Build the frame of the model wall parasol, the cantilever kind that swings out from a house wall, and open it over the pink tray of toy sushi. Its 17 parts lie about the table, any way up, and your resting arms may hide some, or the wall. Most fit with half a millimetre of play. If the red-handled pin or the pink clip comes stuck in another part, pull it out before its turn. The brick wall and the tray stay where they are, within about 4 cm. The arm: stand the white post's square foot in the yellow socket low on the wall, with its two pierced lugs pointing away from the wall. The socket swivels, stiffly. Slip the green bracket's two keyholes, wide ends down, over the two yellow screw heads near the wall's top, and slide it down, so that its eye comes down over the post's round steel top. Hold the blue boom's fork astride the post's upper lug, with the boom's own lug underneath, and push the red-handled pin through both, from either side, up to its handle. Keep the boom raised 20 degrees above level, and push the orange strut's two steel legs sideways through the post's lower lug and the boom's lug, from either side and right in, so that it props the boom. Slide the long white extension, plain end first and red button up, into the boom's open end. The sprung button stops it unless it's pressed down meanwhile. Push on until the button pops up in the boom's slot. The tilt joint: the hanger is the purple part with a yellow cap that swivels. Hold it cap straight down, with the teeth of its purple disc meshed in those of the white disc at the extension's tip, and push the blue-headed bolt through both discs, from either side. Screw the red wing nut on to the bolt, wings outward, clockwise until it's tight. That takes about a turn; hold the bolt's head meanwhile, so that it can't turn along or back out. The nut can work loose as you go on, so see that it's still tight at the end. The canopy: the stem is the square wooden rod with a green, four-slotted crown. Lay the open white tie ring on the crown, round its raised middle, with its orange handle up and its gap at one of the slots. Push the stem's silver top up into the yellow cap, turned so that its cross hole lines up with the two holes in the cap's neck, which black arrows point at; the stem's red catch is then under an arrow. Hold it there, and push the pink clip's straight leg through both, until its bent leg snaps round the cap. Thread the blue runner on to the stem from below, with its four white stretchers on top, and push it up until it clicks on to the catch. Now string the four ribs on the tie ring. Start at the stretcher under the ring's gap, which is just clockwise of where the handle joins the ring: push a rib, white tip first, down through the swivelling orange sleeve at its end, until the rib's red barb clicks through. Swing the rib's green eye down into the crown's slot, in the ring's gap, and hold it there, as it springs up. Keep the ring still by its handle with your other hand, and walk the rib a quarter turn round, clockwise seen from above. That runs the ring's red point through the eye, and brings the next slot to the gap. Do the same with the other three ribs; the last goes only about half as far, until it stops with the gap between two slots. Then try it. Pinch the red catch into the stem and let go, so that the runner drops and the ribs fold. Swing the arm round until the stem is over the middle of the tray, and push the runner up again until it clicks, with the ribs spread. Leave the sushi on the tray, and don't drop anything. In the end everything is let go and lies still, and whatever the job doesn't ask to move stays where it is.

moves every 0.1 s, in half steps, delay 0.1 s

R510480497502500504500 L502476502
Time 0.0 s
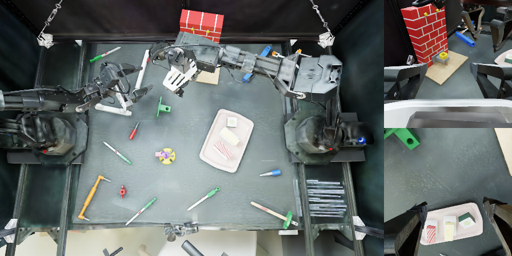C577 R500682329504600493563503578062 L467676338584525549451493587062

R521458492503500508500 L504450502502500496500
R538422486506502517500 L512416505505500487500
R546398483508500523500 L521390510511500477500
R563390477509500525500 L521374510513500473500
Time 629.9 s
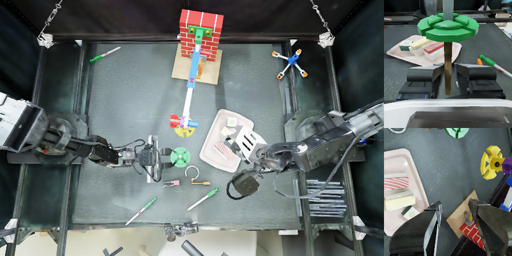C577 R526662276446581523437443553029 L496698272596528502499498600009

R476544445464528496500 L504492496
R478544445466528494500 L504492496
R478544445466530494500 L504490496
R480544446466532494500 L504492496
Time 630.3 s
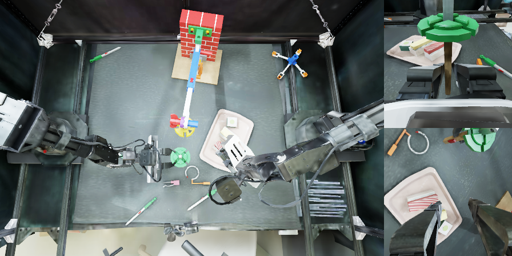C577 R524673268454587516446458573029 L496698272596528502499498600009

R481546448469532493500 L504492496
R481544448471532493500 L504492496
R481546448471532493500 L504492496
R481546450470534495500 L504492496
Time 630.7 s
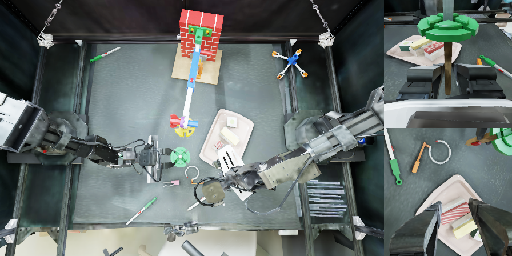C577 R522683260463592510460474588029 L496698272596528502499498600009

R483546452473534493500 L504492498
R483546454475536493500 L504492498
R485548456475536493500 L504492496
R486546460477534493500 L504492496
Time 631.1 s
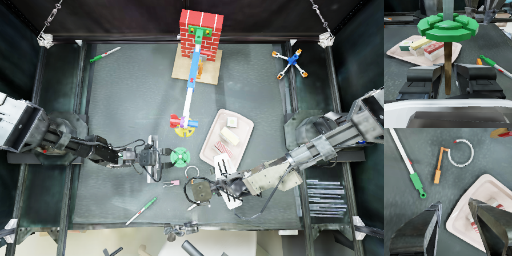C577 R521694253471596505480489597029 L496698272596528502499498600009

R484538466480528496500 L504492496
R485530474484524498500 L504492496
R486510484490514501500 L502494498
R485508492494508503500 L502496500
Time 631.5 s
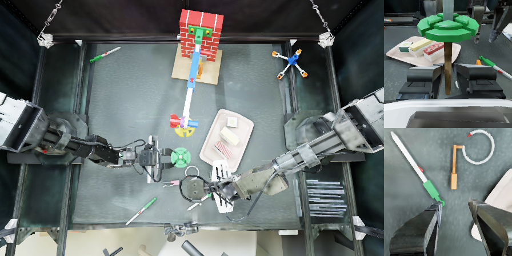C577 R521702249476597501493497600029 L496697272596528501499498600009

R484506498496506504500 L502496500
R484508500496506504500 L502496500
R484504502495506506500
R485504504495506506500 L502496498
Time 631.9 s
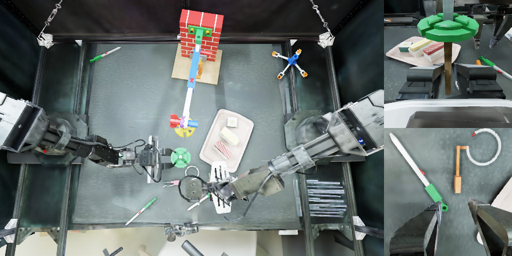C577 R520705248476597501495498600029 L497697271596528501499498600009

R489506507498506504500 L502496498
R489508507498506504500 L502496498
R491508507 L502496498
R491500507
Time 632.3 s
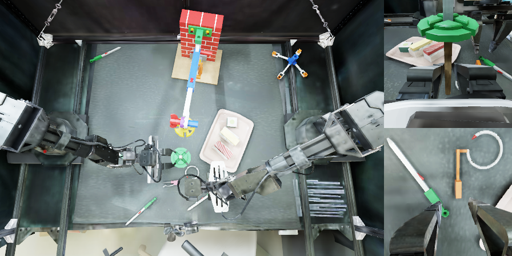C577 R519708249475597500496499600029 L497697271596528501499498600009

R493496505 L502496498
R495494506
R495494506
R494492503
R496492504
R496494504
R494492503
R494492503
R494492503
R494490503
R494490503
R493490505
R494492503
R494490503
R494492503
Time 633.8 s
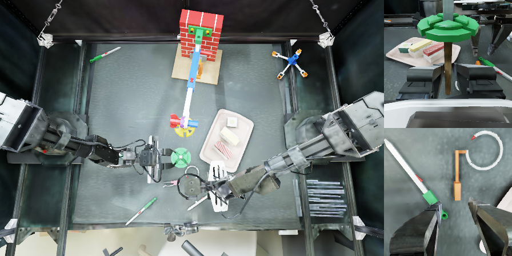C577 R519708249475597500497499600029 L497696271596527501499498600009

R496492504
R496492502
R496492502
R496492504
R496490502
R496494502
R496492502
R496492502
R496494502
R494498503498502502493
R491502505498502502493
R491508507
R493506505
R493506505
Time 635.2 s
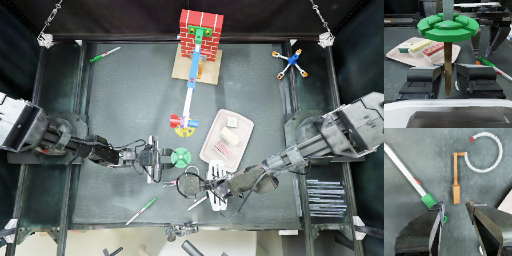C577 R518710250475597500498499600023 L497696271596527501499498600009

R495508508
R493510507
R493512507500502502500
R493512507
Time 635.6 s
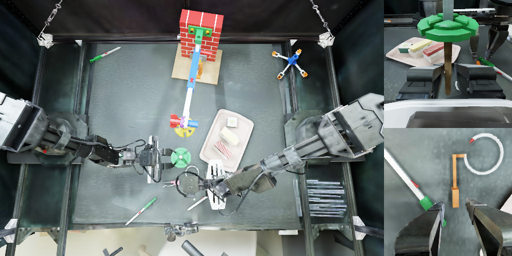C577 R518712250475597500498499600023 L497696271596527501499498600009

R493510507
R493512505
R493512505
R496512504
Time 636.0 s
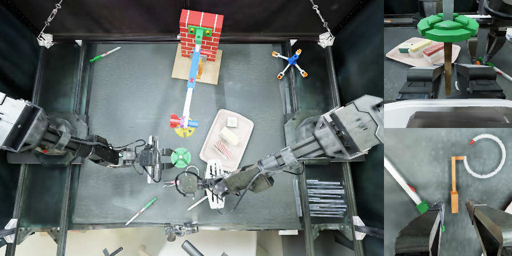C577 R517715251475597500498499600023 L497696271596527501499498600009

R496512504
R496514504
R496514504
R498508504
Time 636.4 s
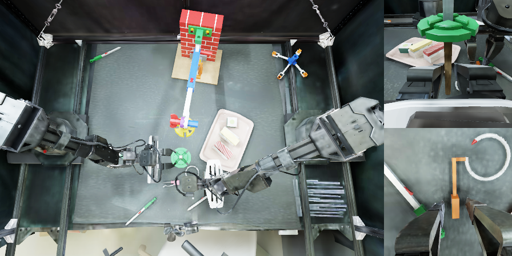C577 R517717251475597500498499600023 L497696271596527501499498600009

R496500504
R496496504498504502477
R496496504498502502477
R496496504498502502489
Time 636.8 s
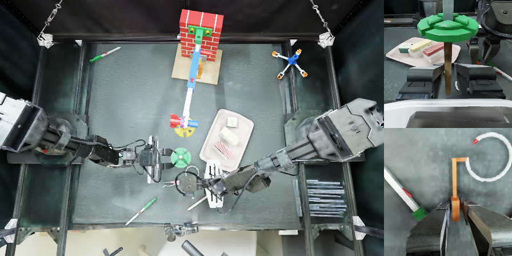C577 R517718251475597500498499600007 L497696271596527501499498600009

R498496504498502502493
R498496502500502502493
R498494504500502502493
R500496502
R498494502
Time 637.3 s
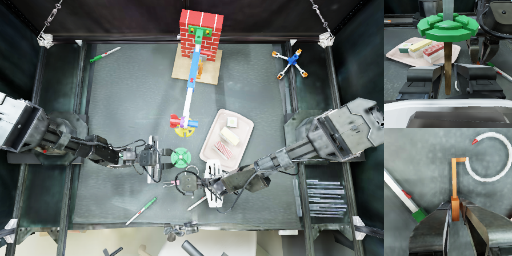C577 R516718251475597500499500600007 L497696271596527501499498600009

R498494502
R498494502
R498494500
R500494502
R498494502
R498496502
R498494502
R498494502
R498494502
R500494502
R498494500
R498494502
R498496502
R498496500
R498494502
R498494502
R498494502
R498496502
R500494502
R498496500
R500496500
R498494502
R498496502
R496470502
R494448499
R497412494
R498384484497498506493
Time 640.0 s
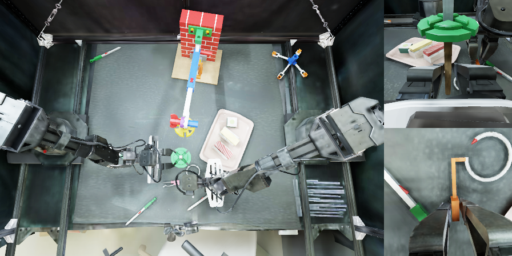C577 R518714252477597502500498600007 L497696271596527501499498600009

R514372459497498508493
R532376441497498506493
R544378430497498506493
R547380433497500506493
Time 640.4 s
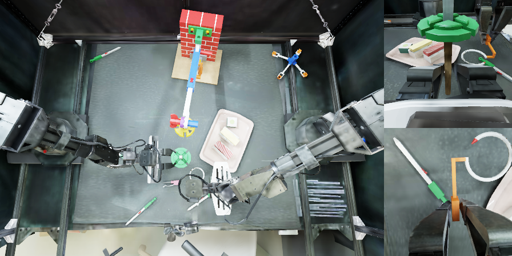C577 R523696245477597502500498600007 L497696271596527501499498600009

R515370453495514508493
R485364474497522510493
R447372506497532510493
R427382526497536510493
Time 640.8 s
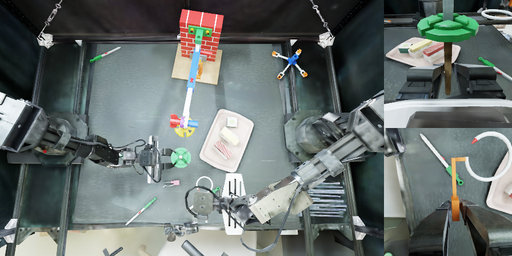C577 R523677239475597504510498599007 L497696271596527501499498600009

R412404551499542508493
R407418564499544506493
R423450560500536504493
R442476550500526504493
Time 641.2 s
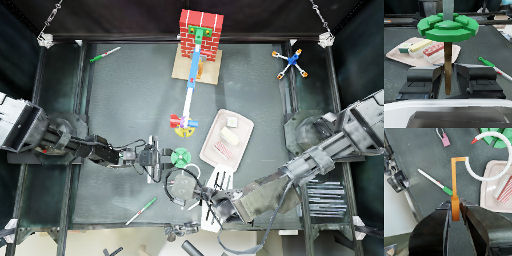C577 R509664248474596511534499594007 L497696271596527501499498600009

R460490536500518504493
R471492523500512504493
R480498516500508502493
R487502513
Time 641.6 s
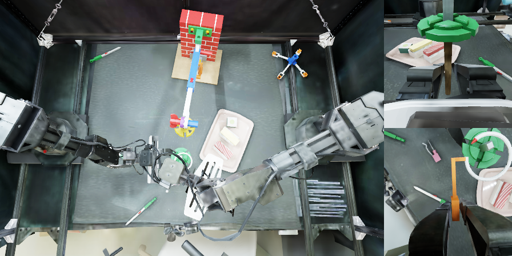C577 R504666252476596513541498591007 L497696271596527501499498600009

R489502509
R489504507
R493508509502504502493
R495510512
